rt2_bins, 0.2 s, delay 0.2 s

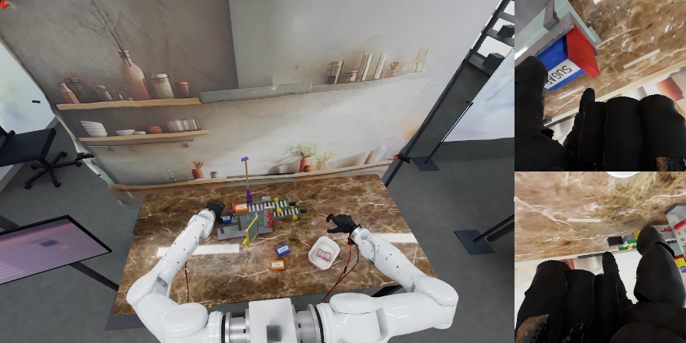R 463 -362 145, 15 80 -58, -98 19 0, 39, tips 1 -116 211, 11 -170 196, -24 -127 100, -12 -129 91, 9 -120 82. L 568 218 139, 2 -20 -98, 100 9 0, 54, tips -40 110 206, -24 173 201, -28 125 101, -16 122 93, 2 118 86. Camera -85 28 1237, 66 -3 -75, -7 -100 -2

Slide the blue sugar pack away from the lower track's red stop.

0 128 128 128 128 128 128 142 128 128 128 128 128 128 128 128 128 128 128 128 128 128 128 128 128 119 128 128 128 110 128 128 128 128 128 128 128 128 128 128 128 128 128 128 128
